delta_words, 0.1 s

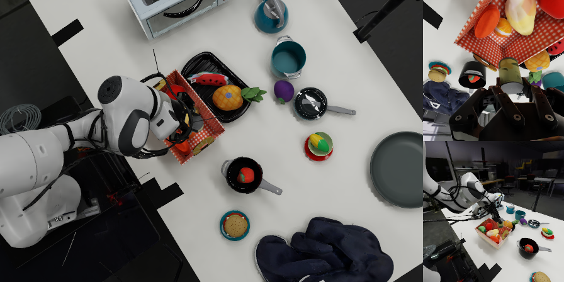R -52 1174 182, 51 86 -9, 17 0 99, 43. Camera 1375, 0 99 11, 100 0 0

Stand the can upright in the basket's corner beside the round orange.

R right 1 down 17 away 13 cw 1 close 40
